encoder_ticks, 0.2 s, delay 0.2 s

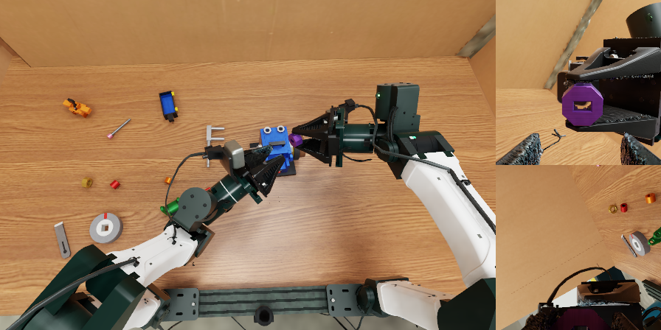R joints 4 84 62 -28 -68 67, 323 -76 268, 19 93 -31, -45 -19 -87, 28. L joints -37 86 23 75 17 -34, 288 -23 259, 58 -79 19, -76 -43 49, 39. Camera 62 39 785, 37 -2 -93, -3 -100 1
2091,3007,2757,1733,1277,2808,28,1629,3032,2308,2900,2243,1662,39

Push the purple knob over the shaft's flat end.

2060,3054,2749,1757,1304,2807,0,1654,3030,2307,2869,2275,1742,39
